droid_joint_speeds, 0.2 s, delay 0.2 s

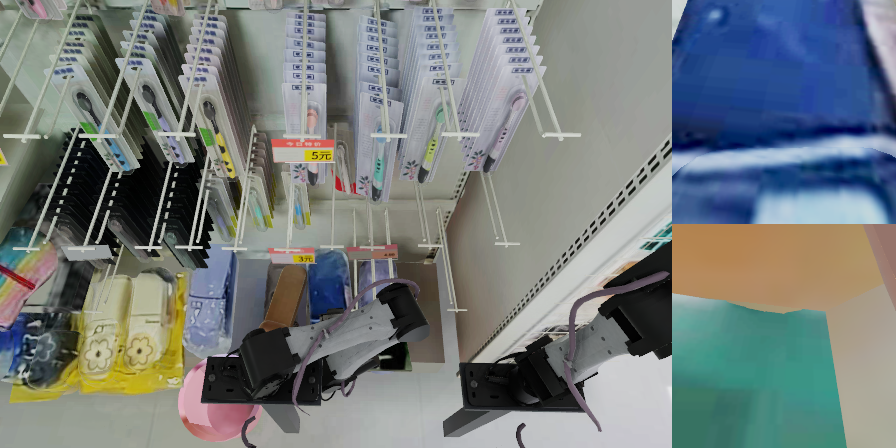R joints -65 91 95 -59 -48 -48, 272 -511 813, 85 -3 -53, -1 -100 3, 94. L joints -65 195 51 78 -49 -60, 197 114 190, 81 7 -59, 10 -99 1, 79. Camera -175 89 1372, 50 2 -87, 3 -100 -1

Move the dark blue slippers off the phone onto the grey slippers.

[0.00, 0.00, 0.00, 0.00, 0.00, 0.00, 0.00, 0.00, -0.01, -0.01, 0.00, 0.00, 0.00, 0.58]
